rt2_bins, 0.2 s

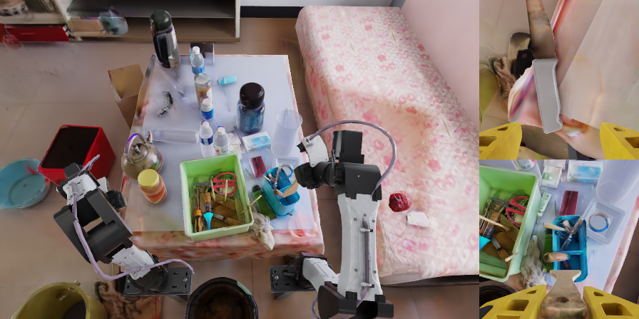R 239 -210 352, 54 26 -80, 39 -92 -3, 24. L 230 419 106, 10 0 -100, 45 -89 4, 56. Camera -134 -1 998, 54 -3 -84, -2 -100 2

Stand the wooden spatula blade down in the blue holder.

0 128 128 123 129 129 127 255 130 129 111 129 127 128 103
